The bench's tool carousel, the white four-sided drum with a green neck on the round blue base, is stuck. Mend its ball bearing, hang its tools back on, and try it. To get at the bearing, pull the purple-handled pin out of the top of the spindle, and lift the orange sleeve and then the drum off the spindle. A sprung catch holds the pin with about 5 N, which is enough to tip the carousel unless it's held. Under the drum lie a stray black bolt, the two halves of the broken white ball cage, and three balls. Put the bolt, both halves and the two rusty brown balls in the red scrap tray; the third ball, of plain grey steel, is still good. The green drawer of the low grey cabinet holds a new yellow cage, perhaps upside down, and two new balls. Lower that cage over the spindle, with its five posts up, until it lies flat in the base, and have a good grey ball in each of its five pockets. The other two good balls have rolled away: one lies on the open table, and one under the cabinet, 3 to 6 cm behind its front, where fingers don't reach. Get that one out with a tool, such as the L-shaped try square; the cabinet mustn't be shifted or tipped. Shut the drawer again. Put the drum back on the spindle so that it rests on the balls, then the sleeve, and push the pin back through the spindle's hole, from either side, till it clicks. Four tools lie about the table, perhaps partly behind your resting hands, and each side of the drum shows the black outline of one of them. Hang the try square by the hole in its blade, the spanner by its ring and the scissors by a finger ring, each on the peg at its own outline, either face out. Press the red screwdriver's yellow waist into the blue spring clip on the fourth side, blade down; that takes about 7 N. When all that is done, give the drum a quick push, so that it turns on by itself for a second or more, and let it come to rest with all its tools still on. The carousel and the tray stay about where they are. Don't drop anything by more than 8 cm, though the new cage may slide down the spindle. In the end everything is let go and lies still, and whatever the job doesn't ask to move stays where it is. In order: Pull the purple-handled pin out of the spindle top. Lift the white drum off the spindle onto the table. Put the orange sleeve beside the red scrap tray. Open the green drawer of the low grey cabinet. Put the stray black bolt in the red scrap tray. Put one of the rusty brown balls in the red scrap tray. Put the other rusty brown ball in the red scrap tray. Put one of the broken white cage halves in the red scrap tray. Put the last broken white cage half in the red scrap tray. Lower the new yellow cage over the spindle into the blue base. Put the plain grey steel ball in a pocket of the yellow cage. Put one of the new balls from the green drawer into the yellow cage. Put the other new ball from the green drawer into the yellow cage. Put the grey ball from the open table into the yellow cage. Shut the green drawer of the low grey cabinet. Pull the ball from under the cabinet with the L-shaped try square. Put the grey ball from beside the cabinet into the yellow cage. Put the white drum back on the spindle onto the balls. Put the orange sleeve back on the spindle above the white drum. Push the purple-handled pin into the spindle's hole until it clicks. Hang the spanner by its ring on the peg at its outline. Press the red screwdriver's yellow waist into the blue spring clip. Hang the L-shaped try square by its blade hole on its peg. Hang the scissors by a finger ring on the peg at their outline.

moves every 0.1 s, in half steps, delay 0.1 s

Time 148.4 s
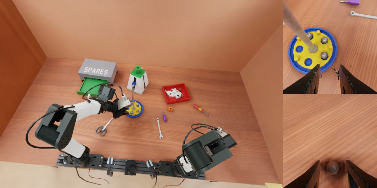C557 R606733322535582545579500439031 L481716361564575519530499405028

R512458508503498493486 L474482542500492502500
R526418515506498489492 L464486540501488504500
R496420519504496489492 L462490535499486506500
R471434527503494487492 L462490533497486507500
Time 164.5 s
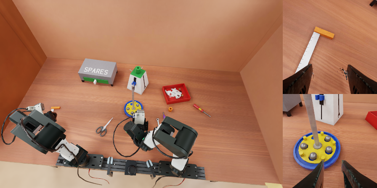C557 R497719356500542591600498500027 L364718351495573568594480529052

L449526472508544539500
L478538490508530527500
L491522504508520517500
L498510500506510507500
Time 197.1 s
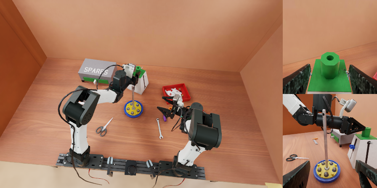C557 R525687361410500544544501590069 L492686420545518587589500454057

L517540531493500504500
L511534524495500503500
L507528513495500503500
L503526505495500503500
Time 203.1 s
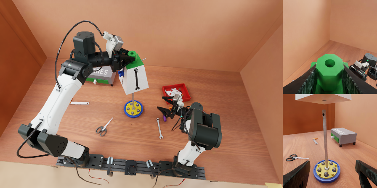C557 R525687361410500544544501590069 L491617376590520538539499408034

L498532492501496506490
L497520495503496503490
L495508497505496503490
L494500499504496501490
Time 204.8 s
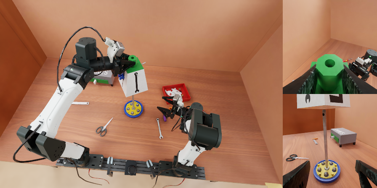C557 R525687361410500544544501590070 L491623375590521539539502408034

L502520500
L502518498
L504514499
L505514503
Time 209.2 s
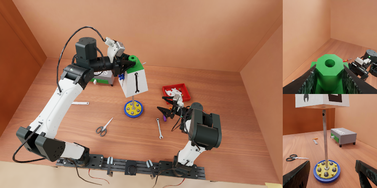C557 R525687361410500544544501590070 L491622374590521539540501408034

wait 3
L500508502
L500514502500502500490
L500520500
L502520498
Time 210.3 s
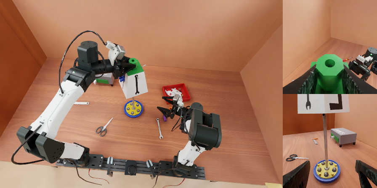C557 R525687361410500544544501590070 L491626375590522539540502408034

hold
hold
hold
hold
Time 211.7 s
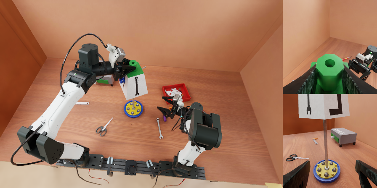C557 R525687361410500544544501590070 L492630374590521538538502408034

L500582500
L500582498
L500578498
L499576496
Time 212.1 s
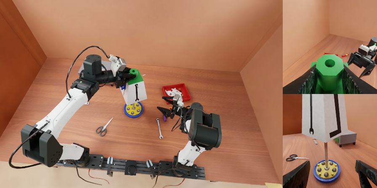C557 R525687361410500544544501590070 L492646375590521538538502408034

L500590502494498501500
L504604507491498504500
L501606506489498504500
L503608505489498504500
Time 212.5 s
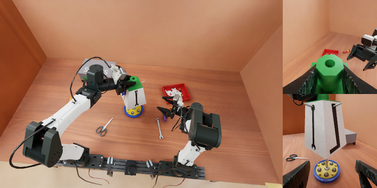C557 R525687361410500544544501590070 L491657374590520538538503408034

L503606503489498504500
L500614502489498506500
L500610502489498506500
L500598500491498506500
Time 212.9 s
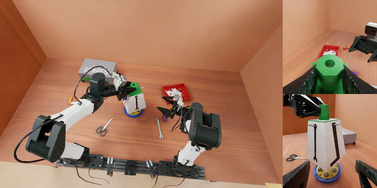C557 R525687361410500544544501590070 L491670374590520538538502408034

L500578500493498504500
L502564500495498503500
L502552500495498503500
L502548500495498503500
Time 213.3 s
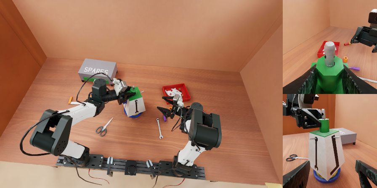C557 R525687361410500544544501590070 L491679374590519538539503408034

L500540500493498504500
L500534500493498506500
L502530500493498506500
L502528502493498506500
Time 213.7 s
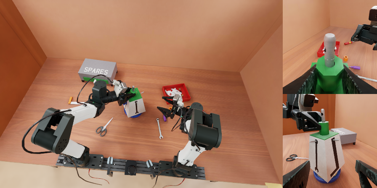C557 R525687361410500544544501590070 L491681374590518538539503408034

L502528502493498506500
L500528502493498506500
L500524502495498503500
L500518502
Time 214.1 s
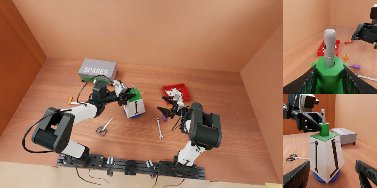C557 R525687361410500544544501590070 L491682374590520539539502408034

L500510500
L500510500
L498510500
L498510500
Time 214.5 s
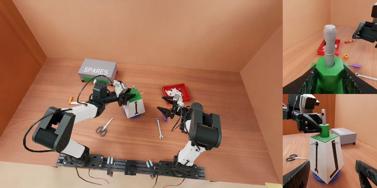C557 R525687361410500544544501590070 L491683374590520539539502408034

L500510500
L500510500
L498508500
L498508500
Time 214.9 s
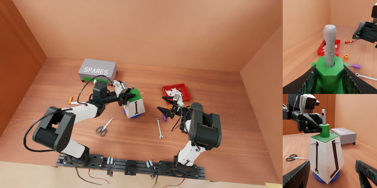C557 R525687361410500544544501590070 L491683374590520539539502408034

L498508500
L498508500
L498508500
L500508500
L500508498
L500508500
L500508500
L500506500
L498508500
R516526509487518505496 L498506500
R532552516471536508500 L500506500
R549568528456560505489 L500506500
R557570539449576501491 L498506500
R567544555461586480488 L498506500
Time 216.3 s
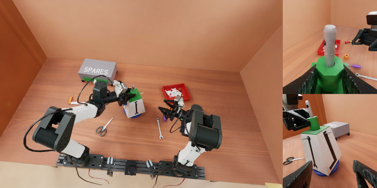C557 R529695363419508559559522578060 L491683374590520539539502408034

R574532570464590467492 L500506500
R576544568461586453494 L500506500
R582550566457584444500 L500506500
R585564562458578435500 L500506500
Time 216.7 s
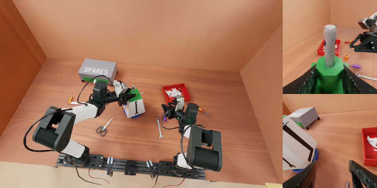C557 R537706369451540578587531539049 L491683374590520539540502408034

R588572557458572429500 L500506500
R574574541469554443500 L500506500
R558574524481538459500 L500506500
R537546512493524475500 L500506500
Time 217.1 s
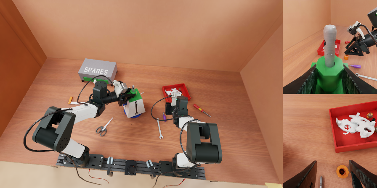C557 R546718376490567574599508507049 L491683374590520539540502408034

R519520510497512486500 L500506500
R508504509500506492500 L500506500
R502500510 L500506500
R500500508 L500506500
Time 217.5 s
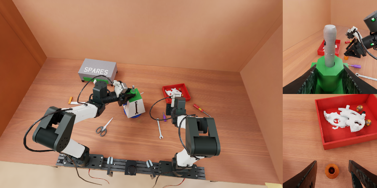C557 R549722376500569572600500500049 L491683374590520539540502408034

R498500509 L500506500
R496500509 L500506498
R497498507 L500506498
R499498504 L500506500
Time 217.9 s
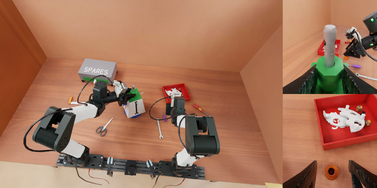C557 R549723377501569572600499500049 L491683374590520539540502408034

L500506500
L500506498
L500506498
L500506500
R498518500 L500506500
R498536500 L500506498
R499556494 L500506498
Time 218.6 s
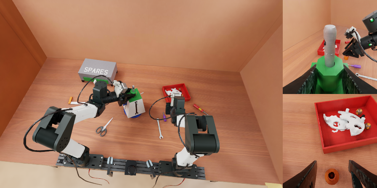C557 R549722379501567574600499500048 L491683374590520539540502408034

R499566484492502502500 L500506500
R499560476490502500500 L500506498
R500554471490502500500 L500506498
R502538473492502502500 L500506500
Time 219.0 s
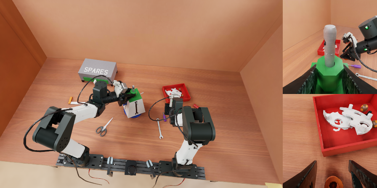C557 R549729381501566575600499500048 L491683374590520539540502408034

R502530471492502502500 L500506498
R500524471490502502500 L500506498
R500522473492500502500 L500506500
R500520473492502502500 L500506498
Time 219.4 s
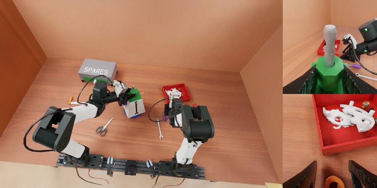C557 R549730381501566575600499500048 L491683374590520539540502408034

R500520473492502502500 L500506498
R502516479492500502500 L500506500
R501508487 L500506498
R501504494 L500506498
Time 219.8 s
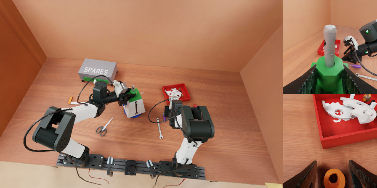C557 R549732378501568573600499500048 L491683374590520539540502408034

L500506498
L500506498
L500506498
R500498500502500500465 L500506498
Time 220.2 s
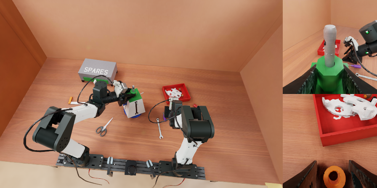C557 R549733377501569572600499500048 L491683374590520539540502408034

R500498500502500500465 L500506498
R500498500502500500484 L500506498
R500498502502500500490 L500506498
R500498502502500500490 L500506500
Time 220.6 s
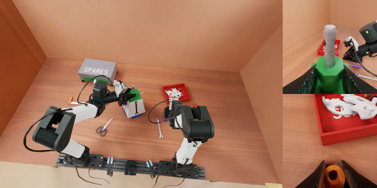C557 R549733377501569572600499500024 L491683374590520539540502408034

R500498502500500500490 L500506498
R499452516508500500490 L500506498
R501408533515500501490 L500506498
R478366533514484497490 L500506498
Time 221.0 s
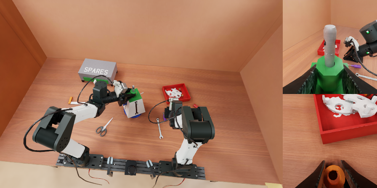C557 R549732376501570571600499500024 L491683374590520539540502408034

R458340533511470496490 L500506500
R428330526507446492490 L500506500
R402328521504428491490 L500506498
R385344518502412491490 L500506500
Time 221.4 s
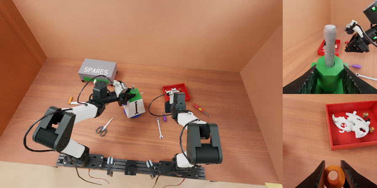C557 R544712376493574567599498513024 L491683374590520539540502408034

R376356514503402493490 L500506498
R373358511505396497490 L500506498
R369358508509390502490 L500506498
R368360506512390508490 L500506498
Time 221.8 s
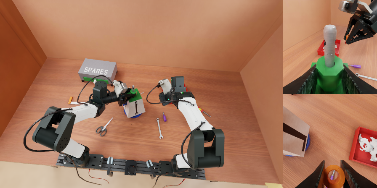C557 R527691375467580551583499555024 L491683374590520539540502408034

R365362502515390513490 L500506498
R365362498518396519490 L500506498
R366364496521402524490 L500506500
R370376493520416526490 L500506498
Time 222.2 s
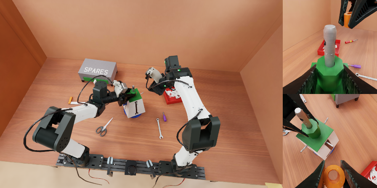C557 R508671374444579525545504589024 L491683374590520539540502408034

R374388494518426527490 L500506498
R394430494513446522490 L500506500
R416466499512462520490 L500506498
R450506496505478513490 L500506498
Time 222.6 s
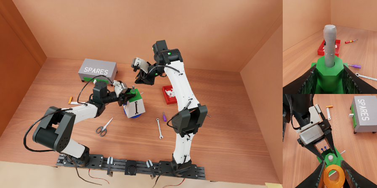C557 R491657374431572508513502599024 L491683374590520539540502408034

R472528496502486508490 L500506498
R485528495499490506490 L500506498
R489510488497492505490 L500506498
R490486490504492507490 L500506498
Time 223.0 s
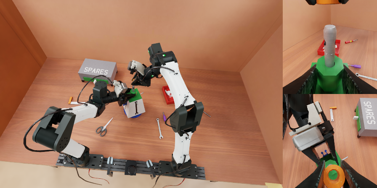C557 R487662374430571504508502600024 L491683374590520539540502408034

R490484490504494507490 L500506498
R490484490504494507490 L500506500
R490484490504494507490 L500506498
R492484490503494505490 L500506498
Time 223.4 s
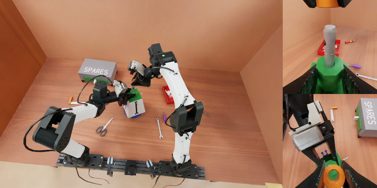C557 R487662374429570503507502600024 L491683374590520539540502408034

R492486491503496503490 L500506498
R497488495 L500506500
R500490498 L500506498
R502492500 L500506498
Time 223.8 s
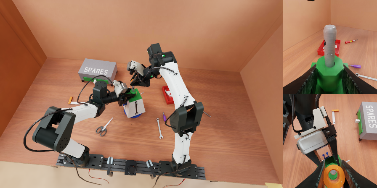C557 R486661373428569502505502600024 L491683374590520539540502408034

R502494500 L500506500
R502494500 L500506498
R500494502 L500506498
R500494502 L500506500
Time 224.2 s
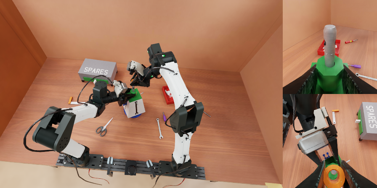C557 R486661373428569502505502600024 L491683374590520539540502408034

L500506498
L500506498
L500506498
R498512502 L500506498
R495520503 L500506498
R495528503 L500506498
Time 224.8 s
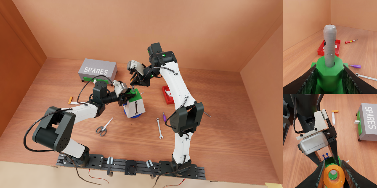C557 R486660373427568503505500600024 L491683374590520539540502408034

R494538499 L500506498
R496534499493500497490 L500506498
R498526498493500497490 L500506498
R500520498 L500506500
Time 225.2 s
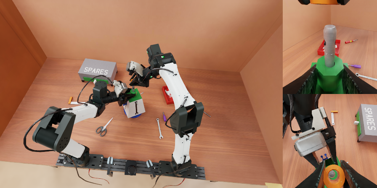C557 R485662374427568504504499600024 L491683374590520539540502408034

R500520500 L500506498
R500520498 L500506498
R500520500 L500506498
R500520500 L500506498
R498516500 L500506500
R498514500 L500506498
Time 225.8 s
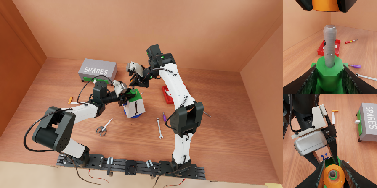C557 R485663373427568503504500600024 L491683374590520539540502408034

R498510502 L500506498
R500506502 L500506500
R501504504 L500506498
R500504502 L500506498
R500504502 L500506498
R500504502 L500506498
R500504502 L500506500
L500506498
L500506498
L500506498
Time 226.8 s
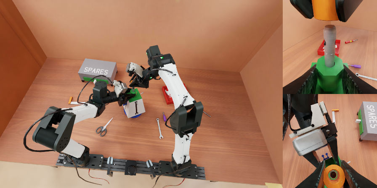C557 R485664373427569503504501600024 L491683374590520539540502408034

L500506498
L500506500
R500510502 L500506498
R500516502 L500506498
R502522500 L500506498
R502520498 L500506498
R502516498 L500506498
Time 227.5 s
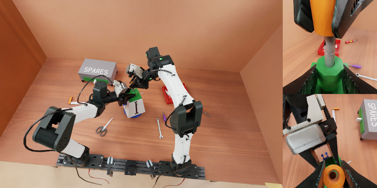C557 R484667374428569502504502600024 L491683375590520540540501408034

R501510496 L502504498
R501498496 L502506498
R501488496 L501504496
R501482496507500503490 L501504496
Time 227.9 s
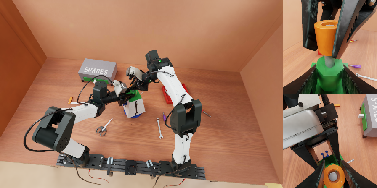C557 R484672374428570501504504600024 L491683375590520540540501409034

R501480496507500503490 L501504496
R501480496507500503490 L501504496
R501478496507500503490 L502504498
R501480496 L502504498
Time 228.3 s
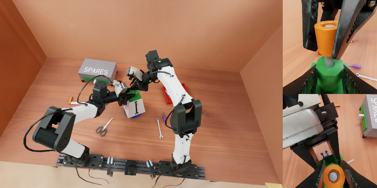C557 R484672374428569501504503600024 L491683375590520540540501409034

R501488496 L501504496
L501504496
L501504496
L502504498
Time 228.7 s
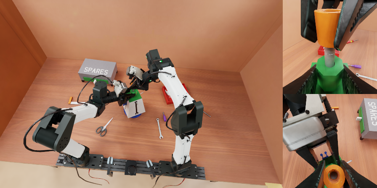C557 R485669374427569503504500600024 L491683375590520540540501409034

R502516498 L501504496
R502530498 L501504496
R500540498 L502504498
R502542498 L502504498
R502534498 L502504498
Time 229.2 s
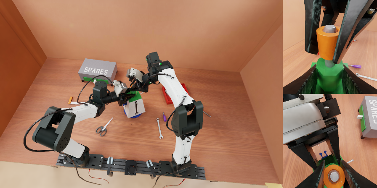C557 R485674374427569503504500600024 L491683375590520540540501408034

R502526498 L500504498
R502514498 L500504498
R502506498 L502504498
R502504498 L500504498
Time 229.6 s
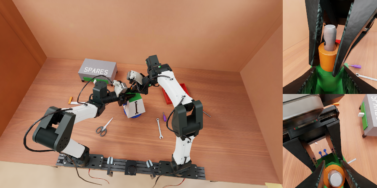C557 R485678374427569503504500600024 L491683375590520540540501408034

R502504498 L500504498
R502504498 L502504498
R500504498 L502504498
R500504498 L500504498
R500504498 L500506498
R500504500 L500506498
R500504500 L500506498
L500504498
L500504498
L500504498
L500504498
L500506498
L500506498
L500504498
L500506498
R500502500498500500521 L502504498
R500502500498500500521 L500504498
R500502502500500500513 L500504498
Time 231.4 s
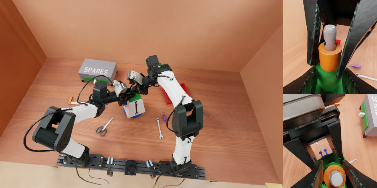C557 R485678374427568504505499600042 L491683374590520538538503408034

R497504497 L500506500
R497504497 L498506500
R497504497 L498506500
R508482500500500502500 L498506500
R520462506505500503500 L498506500
R538448506505500503500 L498506502
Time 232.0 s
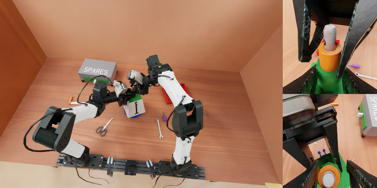C557 R485677374427569504505500600043 L491683374591519537538504407034

R548440506509500504500 L497506505494496501500
R572470511512514497500 L498506502494496501500
R591502503508528490500 L498504502
R609538485504552481500
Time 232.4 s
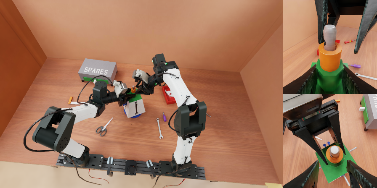C557 R494676371429570501509507599043 L491683374590520538539503408034

R621556480503572475500
R620568477498590474505
R617574481495600475505
R611578484494608481500
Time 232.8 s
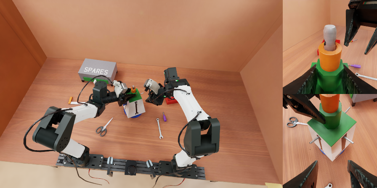C557 R510687365440576524541504591046 L491683374590520539539502408034

R612582488497612484500
R614584490500616490500
R618588489505616495500
R612598490508610498500
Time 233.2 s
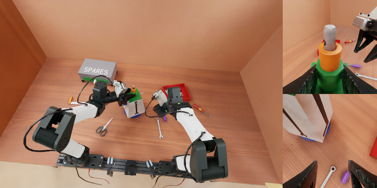C557 R523703360464580547580501560047 L491683374590520539539502408034

R608606489508602500500
R581586497508576500500
R556564502506552499500
R537530511505532497500
